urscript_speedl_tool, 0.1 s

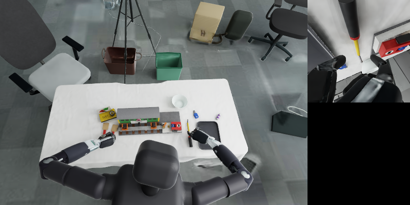R 279 1145 363, -27 68 68, -92 -39 2, 47, tips 17 7 127, 21 82 148, 6 39 86, -11 34 83, -29 33 81. L -266 1146 346, 17 59 79, 98 0 -21, 28, tips -35 9 128, -33 69 144, -11 34 85, 6 36 82, 22 39 80. Camera 1197, 1 89 46, 100 -2 0

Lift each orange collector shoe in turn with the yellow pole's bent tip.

speedl(in_tool([0.037, 0.009, -0.032, 0.22, -0.48, -0.51]), a=5) # right
rq_move(138) # right
set_thumb([0.000, 0.000, 0.000]) # right
set_index([0.000, 0.000, 0.000]) # right
set_middle([0.000, 0.000, 0.000]) # right
set_ring([0.000, 0.000, 0.000]) # right
set_little([0.000, 0.000, 0.000]) # right
speedl(in_tool([0.000, 0.000, 0.000, 0.00, 0.00, 0.00]), a=5) # left
rq_move(160) # left
set_thumb([0.000, 0.000, 0.000]) # left
set_index([0.000, 0.000, 0.000]) # left
set_middle([0.000, 0.000, 0.000]) # left
set_ring([0.000, 0.000, 0.000]) # left
set_little([0.000, 0.000, 0.000]) # left
